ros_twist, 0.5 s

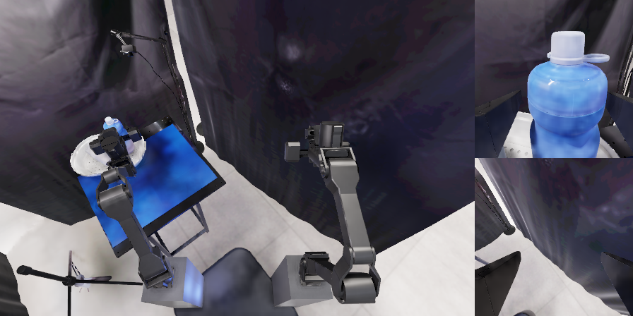R 349 -245 287, 76 1 -64, 0 -100 -2, 85. L 545 503 156, 91 42 -5, 42 -91 0, 86. Camera -128 -12 951, 55 0 -84, -1 -100 -1

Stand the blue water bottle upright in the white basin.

right_twist: {linear: {x: 0.000, y: 0.000, z: 0.000}, angular: {x: 0.00, y: 0.00, z: 0.00}}
right_gripper: {position: 0.085}
left_twist: {linear: {x: -0.046, y: -0.020, z: 0.029}, angular: {x: 0.00, y: 0.00, z: 0.00}}
left_gripper: {position: 0.086}
